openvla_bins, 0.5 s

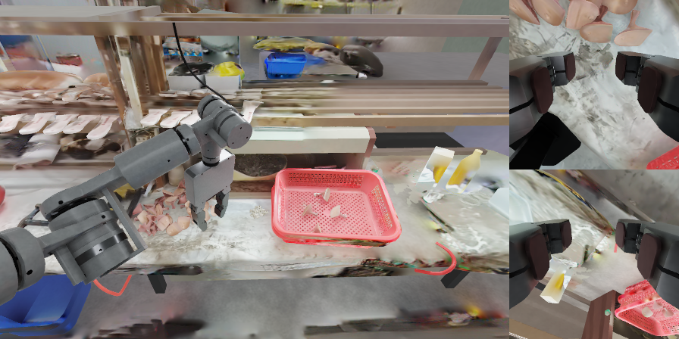R 773 174 583, 1 52 85, -84 46 -27, 74. L -157 179 864, -13 72 68, 68 -43 59, 70. Base. Camera 701, 1 -80 -60

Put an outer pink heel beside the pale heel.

128 128 128 128 128 128 185 126 138 138 128 128 128 180 128 128 128
